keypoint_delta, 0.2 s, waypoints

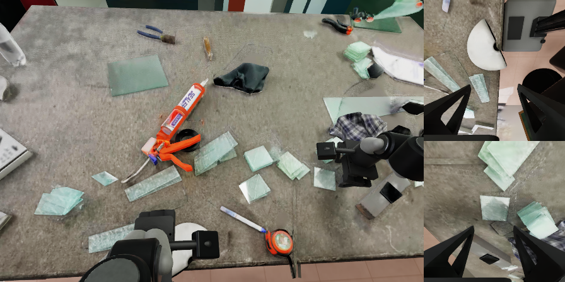R 398 545 254, -1 100 -1, 19 1 98, 75. L -77 484 39, 0 100 -1, 7 -1 -100, 89. Camera 606, 4 84 54, 100 -5 0

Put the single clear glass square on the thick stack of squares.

R483499505492501499507499505 L500500500500500500500500500
